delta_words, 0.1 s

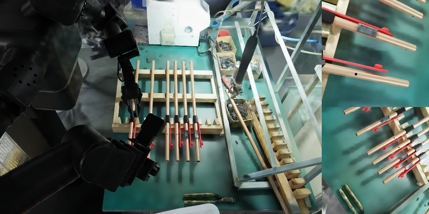R -35 706 313, 23 91 35, 84 0 -54, 29. L -117 921 659, 11 87 -49, -97 0 -23, 12. Camera 1039, 0 80 60, 100 0 0

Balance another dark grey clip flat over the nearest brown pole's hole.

R right 0 tipaway 0 open 1 L left 5 up 1 near 35 cw 7 close 4
